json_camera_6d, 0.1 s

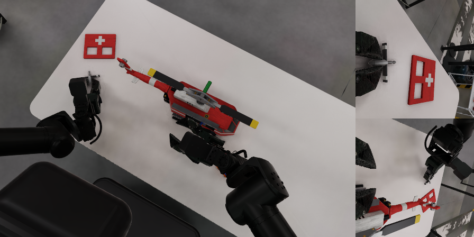R -6 33 1007, -57 -33 75, 47 -88 -2, 35. L -316 -132 1243, -13 -62 77, 99 -13 7, 12. Camera 1179, 0 -26 -97
{"right": {"position": [-0.006, 0.033, 1.007], "rotation": [-0.673, -0.343, -0.656, 0.473, -0.881, -0.023], "gripper": 0.035}, "left": {"position": [-0.316, -0.132, 1.243], "rotation": [-0.059, -0.775, -0.629, 0.989, -0.131, 0.068], "gripper": 0.012}}

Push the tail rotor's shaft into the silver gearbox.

{"right": {"position": [-0.006, 0.033, 1.007], "rotation": [-0.672, -0.342, -0.657, 0.472, -0.881, -0.024], "gripper": 0.035}, "left": {"position": [-0.317, -0.136, 1.230], "rotation": [-0.057, -0.775, -0.629, 0.989, -0.130, 0.070], "gripper": 0.000}}
